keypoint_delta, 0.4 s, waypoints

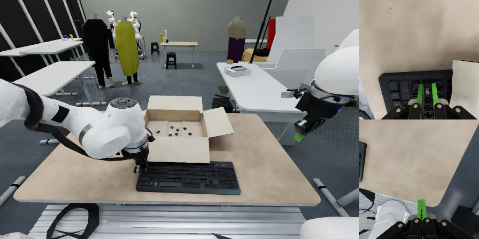R 452 361 366, 0 100 0, 94 0 34, 0. L -146 539 348, 0 100 5, 2 -5 100, 14. Camera 574, 1 61 79, 100 -2 0

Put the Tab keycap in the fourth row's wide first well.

R500500500495500498504500501 L501502500500501487500500515
